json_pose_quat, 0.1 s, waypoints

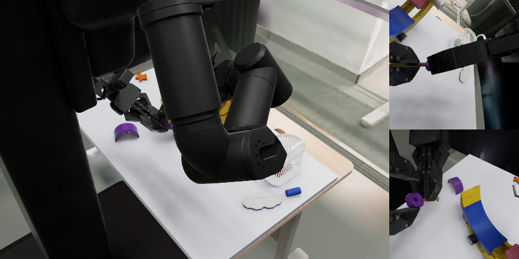R 122 -56 182, -23 58 -78, 53 -60 -60, 52. L 119 -18 144, 49 -62 -61, -87 -36 -34, 7. Camera -320 -720 898, 45 58 -68, 79 -61 0
{"right": {"position": [0.122, -0.056, 0.182], "rotation": [0.331, -0.894, -0.302, 0.017], "gripper": 0.052}, "left": {"position": [0.119, -0.018, 0.144], "rotation": [0.098, 0.703, -0.559, 0.429], "gripper": 0.007}}

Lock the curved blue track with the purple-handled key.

{"right": {"position": [0.131, -0.061, 0.182], "rotation": [0.353, -0.913, -0.196, 0.059]}, "left": {"rotation": [0.097, 0.703, -0.560, 0.428], "gripper": 0.000}}
